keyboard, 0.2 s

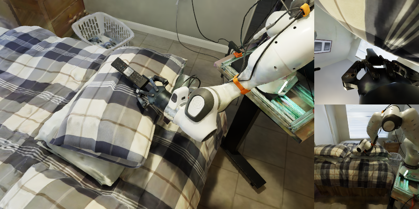R -63 708 639, -70 2 72, -66 38 -65, 49. Camera 1028, 0 80 60, 100 0 0

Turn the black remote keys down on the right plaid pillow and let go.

> i15 l15 x41
